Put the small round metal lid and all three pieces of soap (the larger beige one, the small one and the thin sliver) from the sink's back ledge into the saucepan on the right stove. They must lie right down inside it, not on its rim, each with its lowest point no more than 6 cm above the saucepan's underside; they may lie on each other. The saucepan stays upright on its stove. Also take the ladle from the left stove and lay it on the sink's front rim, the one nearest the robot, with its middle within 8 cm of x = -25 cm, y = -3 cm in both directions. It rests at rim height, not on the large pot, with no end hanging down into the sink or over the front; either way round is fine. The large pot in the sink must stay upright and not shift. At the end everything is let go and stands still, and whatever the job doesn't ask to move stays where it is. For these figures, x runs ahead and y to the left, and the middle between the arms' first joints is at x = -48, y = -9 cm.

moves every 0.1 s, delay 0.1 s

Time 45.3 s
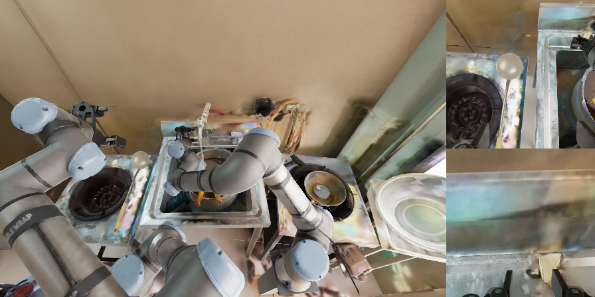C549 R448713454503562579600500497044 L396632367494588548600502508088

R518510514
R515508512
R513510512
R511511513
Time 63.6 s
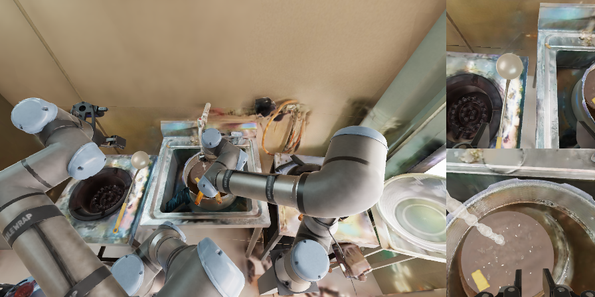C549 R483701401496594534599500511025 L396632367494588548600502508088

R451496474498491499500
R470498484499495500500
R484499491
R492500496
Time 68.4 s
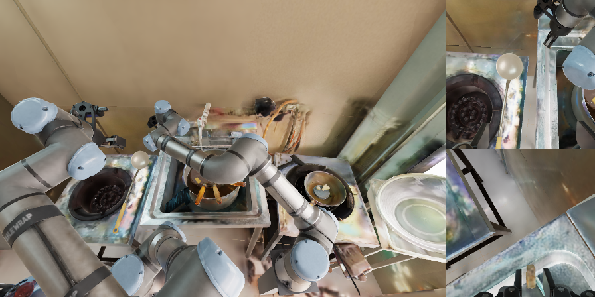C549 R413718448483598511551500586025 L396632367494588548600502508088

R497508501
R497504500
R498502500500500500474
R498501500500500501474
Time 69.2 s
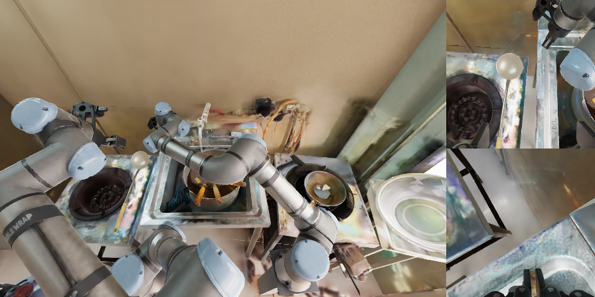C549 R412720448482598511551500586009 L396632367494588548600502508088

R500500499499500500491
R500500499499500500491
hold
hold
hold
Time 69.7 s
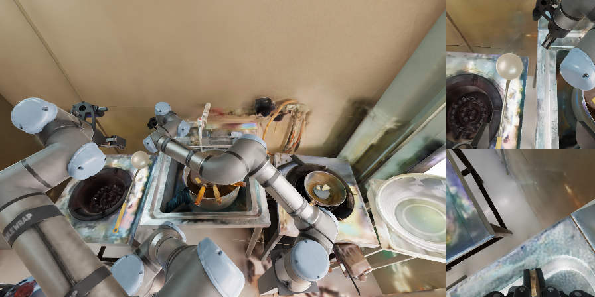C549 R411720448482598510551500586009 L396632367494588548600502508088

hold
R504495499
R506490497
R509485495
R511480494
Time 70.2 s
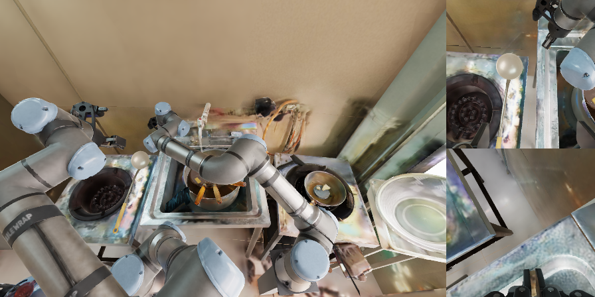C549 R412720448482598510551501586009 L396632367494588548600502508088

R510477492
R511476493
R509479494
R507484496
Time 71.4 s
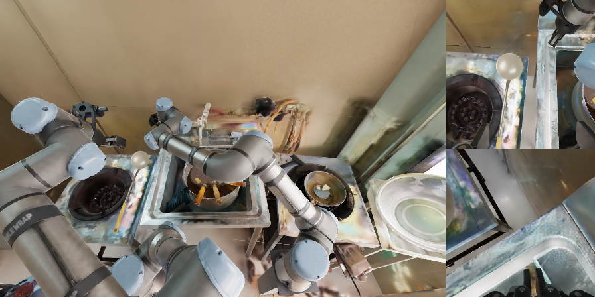C549 R416712445482598510551501586009 L396632367494588548600502508088

hold
R501500499
R503497494501503499491
R507492485501507499491
R512486475501512499491
R518481463501516499491
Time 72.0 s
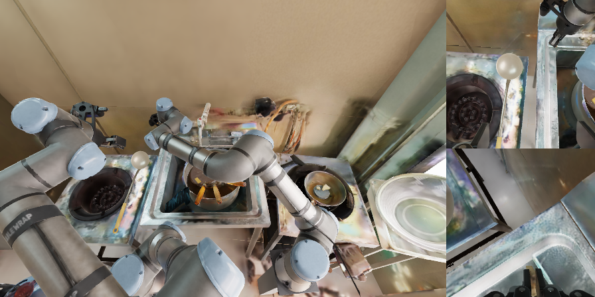C549 R417711443483598511554500584009 L396632367494588548600502508088

R526477453502521499491
R534475444502525499491
R543475436503528500491
R553476430503530501491
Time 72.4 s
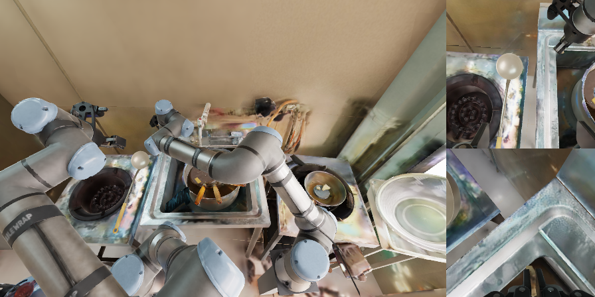C549 R423706434486598515566498575009 L396632367494588548600502508088

R561479426504531502491
R569483424505532502491
R574488425505532503491
R578493427505531503491
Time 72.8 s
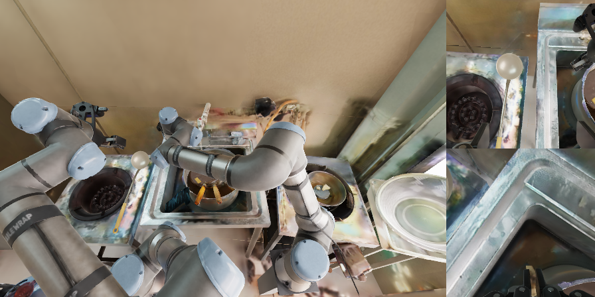C549 R439700415490597522585497553009 L396632367494588548600502508088

R578498432505529504491
R574502439505526504491
R567505447505522504491
R556506458504518504491
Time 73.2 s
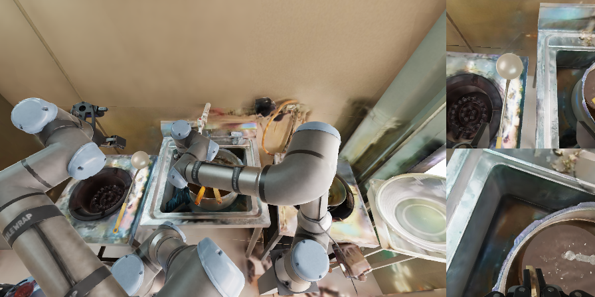C549 R456699402492596528594498533009 L396632367494588548600502508088

R542505469503513503491
R528504480502509502491
R516503488501505501491
R509502494
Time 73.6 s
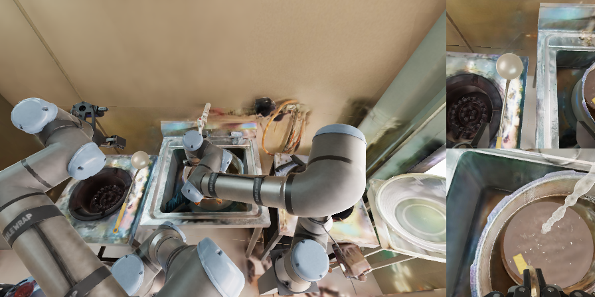C549 R467700394493595532598500521009 L396632367494588548600502508088

R504502496
R502502498
R501501498
hold
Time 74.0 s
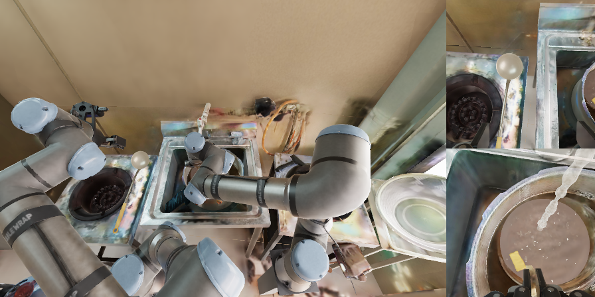C549 R469700393493595532598500520009 L396632367494588548600502508088

hold
R505501503500501500491
R521502513501504500491
R547504527501508500491
R580507542502514500491
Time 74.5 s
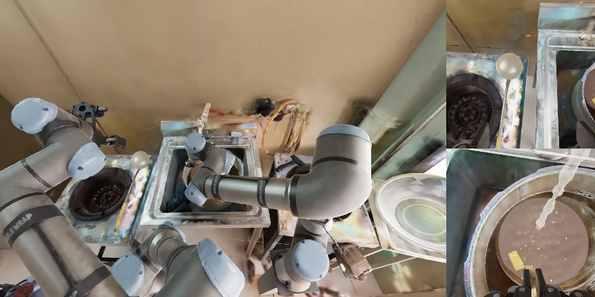C549 R470700394494594532598500519009 L396632367494588548600502508088

R615509553503519501491
R599508543503516500491
R624510544504520500491
R649512540504524500491
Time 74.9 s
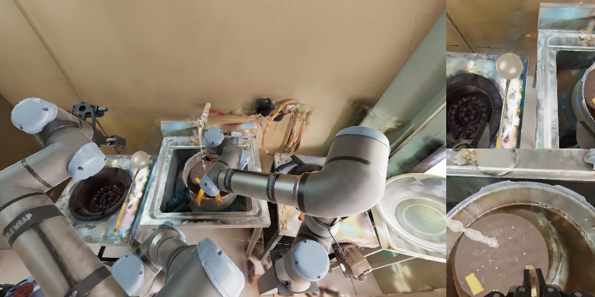C549 R492702405498594535600500506009 L396632367494588548600502508088

R624510530504520500491
R652512523504524500491
R614509513503518500491
R643511504504523499491
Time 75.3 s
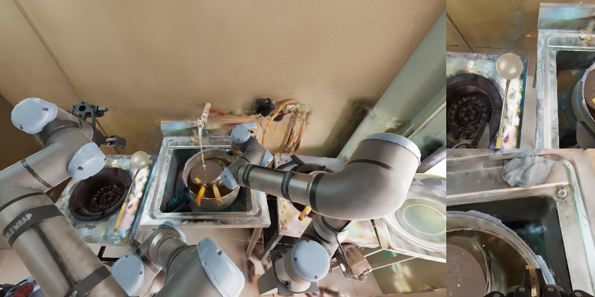C549 R528705415505592538599500485009 L396632367494588548600502508088

R609509500503517499491
R640511488504523499491
R607509488503517499491
R636511473504523498491
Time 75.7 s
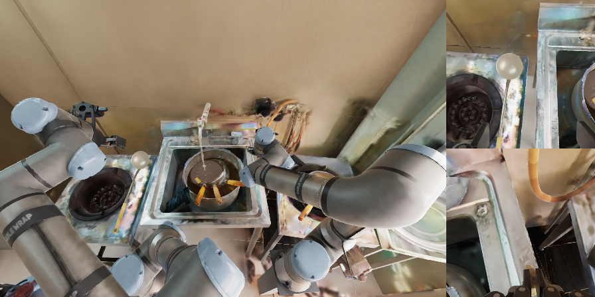C549 R554707416511591539596501471009 L396632367494588548600502508088

R604509476503518499491
R627511459504522498491
R596509465503517498491
R616511447503521498491
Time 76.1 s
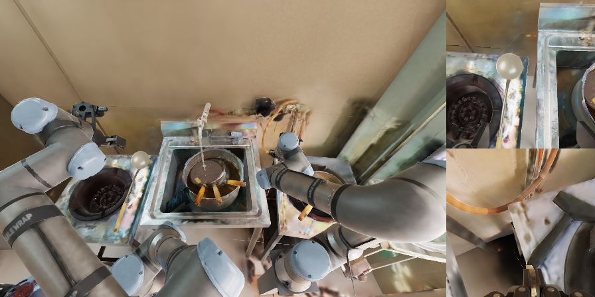C549 R582710410519590539590501456009 L396632367494588548600502508088

R625512430503525497491
R601510440503520498491
R603511428503522497491
R596511423503522497491
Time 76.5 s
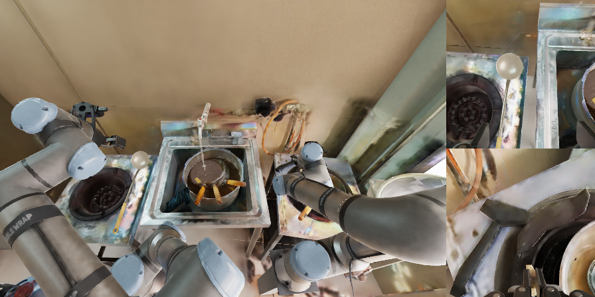C549 R610713398527589537580500440009 L396632367494588548600502508088

R589511419502522497491
R577510424502520497491
R557507439501515498491
R536505458501510498491
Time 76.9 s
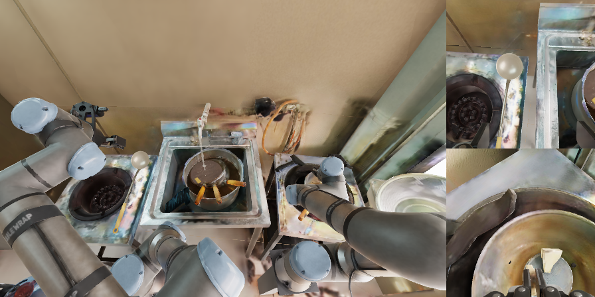C549 R632715380536587534568500427009 L396632367494588548600502508088

R521503475500506499491
R511501487
R505501494
R503500498
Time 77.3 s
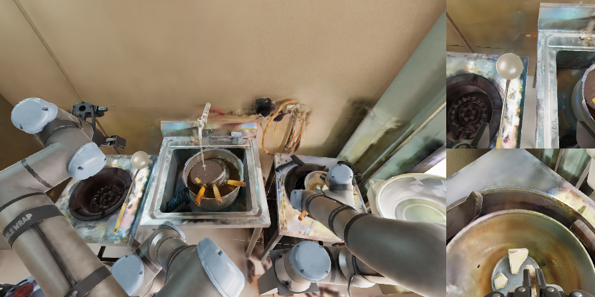C549 R639716373539587532563500423009 L396632367494588548600502508088

hold
hold
hold
hold
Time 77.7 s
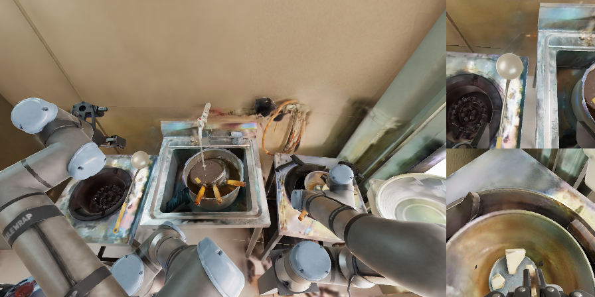C549 R640716372539587531563499422009 L396632367494588548600502508088

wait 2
R499505501
R499518502
R499533502
R499547500
R499551498
R499545496
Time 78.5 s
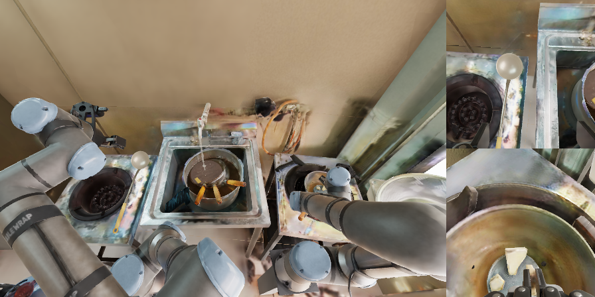C549 R640723373539587531563500422009 L396632367494588548600502508088

R499532496
R499519497
R499510498
R499505499
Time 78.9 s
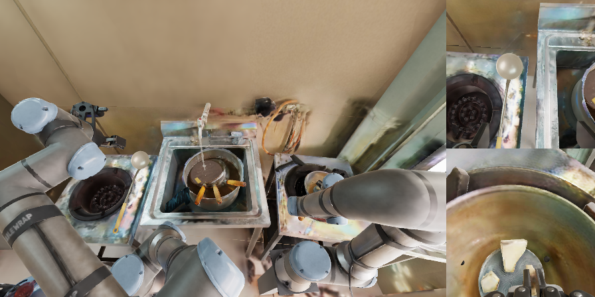C549 R640731372539587531563500422009 L396632367494588548600502508088

R499502499
hold
R499500499501500500517
R500500500501500500517
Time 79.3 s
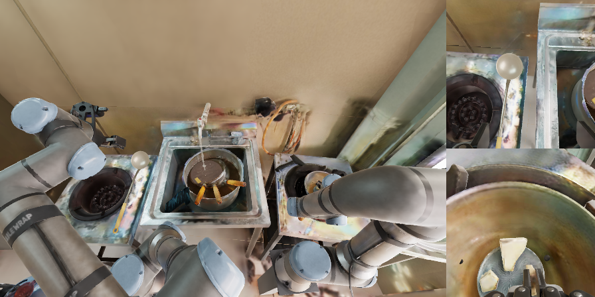C549 R639732372539587531563500422009 L396632367494588548600502508088

R500499500500500500517
R500499500500500500517
R500493500500500500511
R499487501
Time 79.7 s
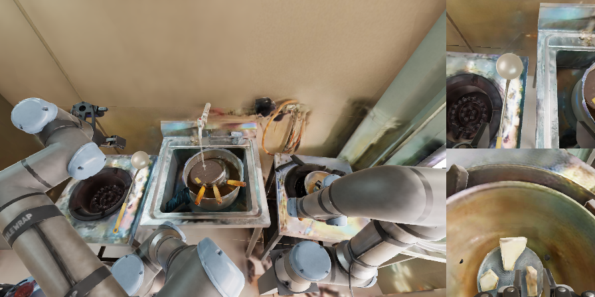C549 R639732372539587531563500422026 L396632367494588548600502508088

R499481502
R499477503
R499476503
R499476502
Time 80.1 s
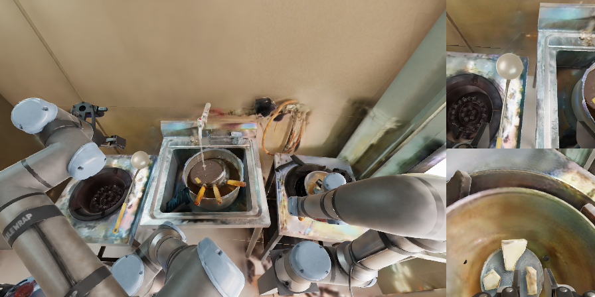C549 R639728372539587531563500422028 L396632367494588548600502508088

R497477505500500500537
R495478507500500500537
R493478509500500500537
R492479511500500500537
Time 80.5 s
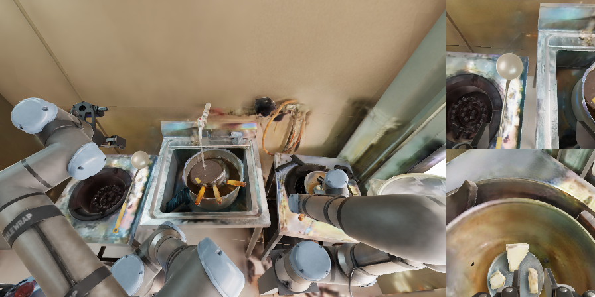C549 R638723373539587531563500422035 L396632367494588548600502508088

R491479511500500500523
R491479512500500500507
R493484509
R496489506
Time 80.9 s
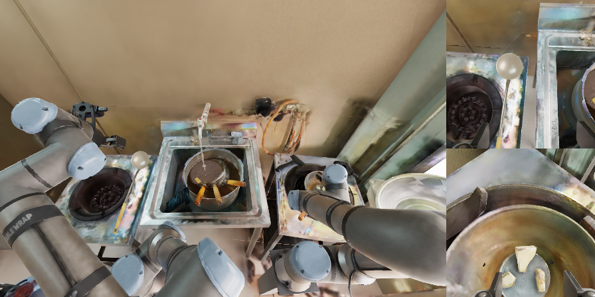C549 R636718375539587531563500422065 L396632367494588548600502508088

R498494504
R499496502
R500498501
hold
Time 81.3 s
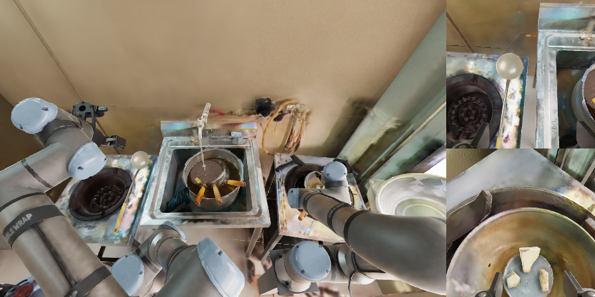C549 R635716376539587531563500422065 L396632367494588548600502508088

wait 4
L497504503
L487516510496500499500
L474536521492501499500
L461560534488502498500
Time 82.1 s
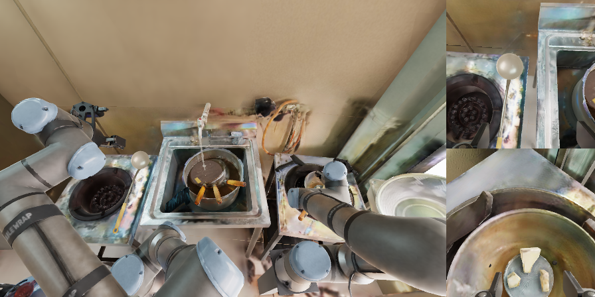C549 R635716376539587531563500422065 L395634368495588546600502508088

L451587544483503498500
L447613552479504497500
L459595541483503498500
L463611541481504498500
